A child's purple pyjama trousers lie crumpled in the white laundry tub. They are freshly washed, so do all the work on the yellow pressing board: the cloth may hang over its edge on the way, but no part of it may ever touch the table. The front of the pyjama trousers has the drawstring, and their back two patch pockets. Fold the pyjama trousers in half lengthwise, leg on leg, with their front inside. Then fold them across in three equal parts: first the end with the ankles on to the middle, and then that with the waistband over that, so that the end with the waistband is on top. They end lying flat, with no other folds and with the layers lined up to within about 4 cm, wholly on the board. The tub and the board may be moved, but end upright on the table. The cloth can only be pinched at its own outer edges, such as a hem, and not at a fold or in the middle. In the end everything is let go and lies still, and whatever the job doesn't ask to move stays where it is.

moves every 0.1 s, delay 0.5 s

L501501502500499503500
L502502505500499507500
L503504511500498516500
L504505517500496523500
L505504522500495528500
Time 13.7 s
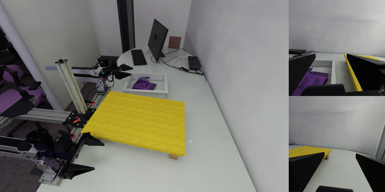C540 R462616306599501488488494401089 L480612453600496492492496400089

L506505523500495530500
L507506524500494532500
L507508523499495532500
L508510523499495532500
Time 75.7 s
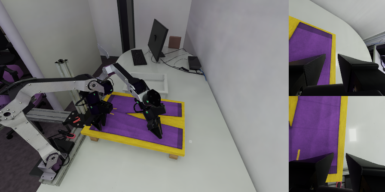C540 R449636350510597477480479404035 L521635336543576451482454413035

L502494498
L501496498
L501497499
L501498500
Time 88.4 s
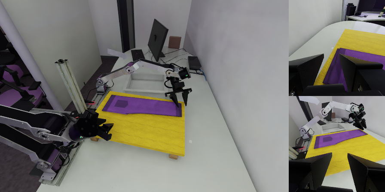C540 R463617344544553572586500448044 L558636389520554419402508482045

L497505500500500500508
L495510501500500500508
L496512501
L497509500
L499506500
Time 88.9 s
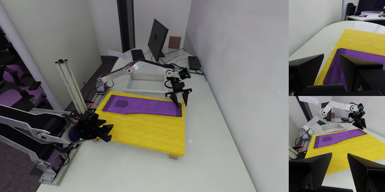C540 R463617344544553572585500448044 L558636388520555419402509482045

L500506500
L500505500
L500504500
L499504500
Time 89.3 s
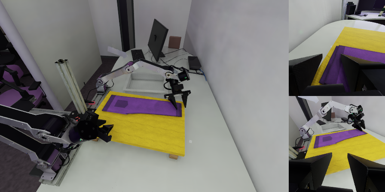C540 R463618343544554572585500448044 L557640389519555419402508482053

L499503500
L499504501
L499504500
L499503500
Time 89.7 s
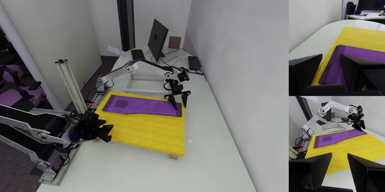C540 R463618343544554572585500448044 L557640389520555419402509482053

L499503500
L500503500
L500502501
L500502501
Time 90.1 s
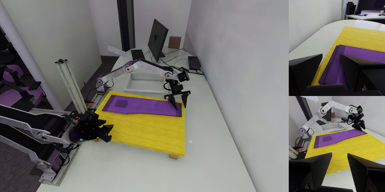C540 R463618343544554572585500448044 L557640389520554418402509482053

L500502500
L500502501
L500502501
hold
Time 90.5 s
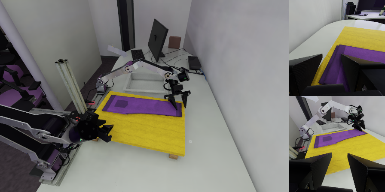C540 R463618343544554572585500448044 L557640388520554418402509482053

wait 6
L500502500501500501460
L500503500501500501460
L500502500500500500461
L500503501500500499480
L500502500500500500487
L500502500500500500487
L500502500500500500487
hold
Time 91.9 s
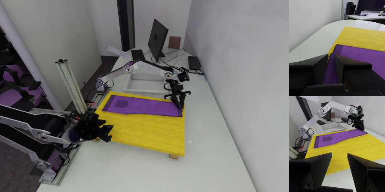C540 R463618343544554572585500448044 L557640389520555419402509482014

L500493500
L499485500
L496475500502505494490
L494466500503510486490
L494457500502512483490
L493452500501512482490
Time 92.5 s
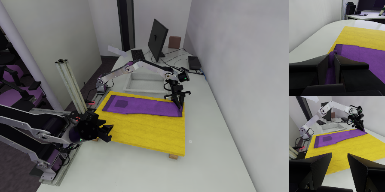C540 R463618343544554572585500448044 L557641389520554418402509482014

L494449500500513481490
L493450500501513482490
L493452499501513482490
L493454500501512481490
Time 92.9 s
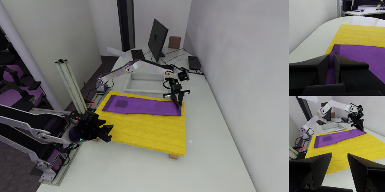C540 R463618343544554572586500448044 L554637390515558420402517494014

L497467499499507487490
L500476499498502494490
L501485498498501496490
L501487498498501496490
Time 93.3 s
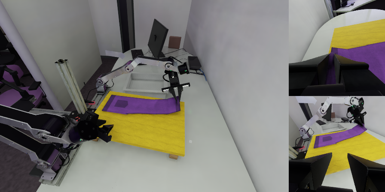C540 R463618343544554572586500448044 L550625390513559420408537513014

L500485498498501496490
L500484499498501496490
L500486499498501497490
L500491499
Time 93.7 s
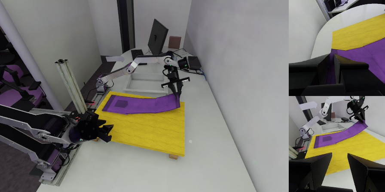C540 R463618343544554572586500448044 L549620391513559420412543518013

L500496500
hold
hold
hold
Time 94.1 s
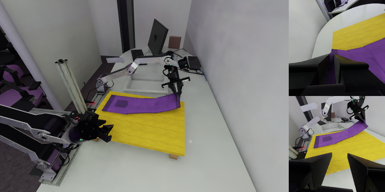C540 R463618343544554572586500448044 L549618390514558420413546518013

hold
hold
hold
hold
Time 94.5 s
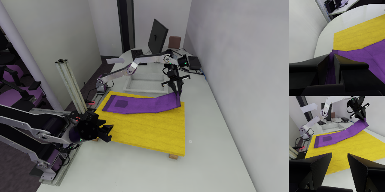C540 R463618343544554572586500448044 L549616390514557419413547518013

hold
hold
hold
hold
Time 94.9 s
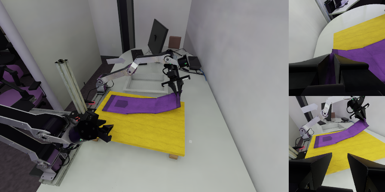C540 R463618343544554572586500448044 L549616390514557419413547518013

hold
hold
hold
hold
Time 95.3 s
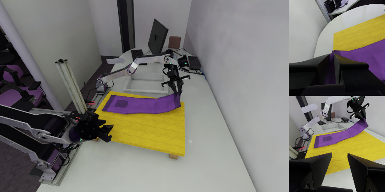C540 R463618343544554572586500448044 L549616390514557419413547518013

hold
L496497500500500498490
L492495501500500496490
L482487504498499491490
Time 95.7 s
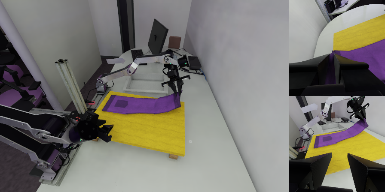C540 R463618343544554572586500448044 L549616390514557419413547518013

L470480507497499487490
L458475509496499483490
L448473511496500480490
L440474513495500478490
L435475515495500477490
L432479515495500477490
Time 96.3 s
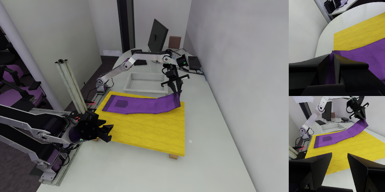C540 R463618343544554572586500448044 L548615391517555418417553518013

L431483515495500478490
L432490515495500479490
L436498515496499481490
L441506514496499483490
